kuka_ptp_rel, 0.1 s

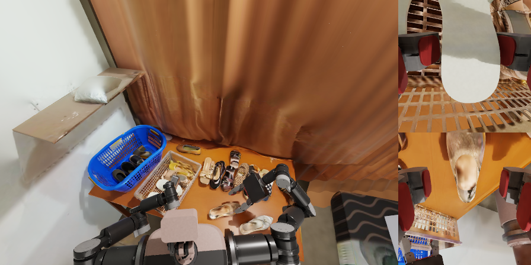R joints -56 46 -110 123 91 -104 -41, 292 -292 136, -7 51 -85, -99 -14 0, 101. L joints -128 -119 160 -82 -6 118 -141, 449 117 68, 36 7 -93, 84 -46 29, 47. Camera -85 -70 1268, 67 -2 -74, -7 -100 -4

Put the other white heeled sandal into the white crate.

R: GRIP(100.3)
L: PTP_REL {A1 0.11, A2 0.03, A3 0.04, A4 0.01, A5 0.08, A6 -0.06, A7 -0.01}
L: GRIP(2.1)
